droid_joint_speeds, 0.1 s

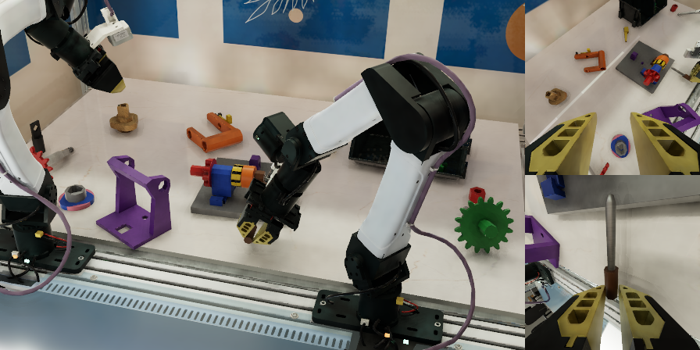R joints 52 76 32 -22 -18 52, 119 -60 36, -1 49 -87, 8 -87 -49, 15. L joints 9 68 67 -62 34 50, 270 252 230, 45 -49 -74, -74 -67 0, 40. Camera -816 -344 756, 82 23 -52, 27 -96 0

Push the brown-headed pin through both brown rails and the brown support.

[-0.06, 0.06, 0.04, 0.04, -0.03, -0.02, 1.00, 0.00, 0.00, 0.00, 0.00, 0.00, 0.00, 0.57]
